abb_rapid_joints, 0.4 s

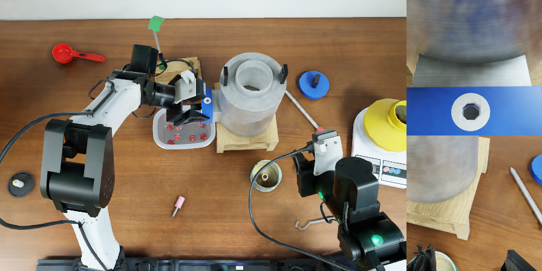R joints 15 36 27 -27 0 0, 249 -178 190, 78 22 -58, 28 -96 0, 33. L joints -10 116 79 -33 56 69, 395 42 124, 4 -85 -52, -100 -6 2, 68. Camera 30 33 898, 35 1 -94, 1 -100 -1
T_ROB_R: MoveAbsJ [15.3,36.1,27.4,-26.8,-0.3,0.0], vmax, fine, tool0;
T_ROB_R: g_MoveTo 33.5;
T_ROB_L: MoveAbsJ [-9.9,116.4,79.0,-33.5,56.0,68.7], vmax, fine, tool0;
T_ROB_L: g_MoveTo 67.5;

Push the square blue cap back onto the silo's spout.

T_ROB_R: g_MoveTo 34.0;
T_ROB_L: MoveAbsJ [-9.8,116.5,79.0,-33.4,56.2,68.7], vmax, fine, tool0;
T_ROB_L: g_MoveTo 33.2;
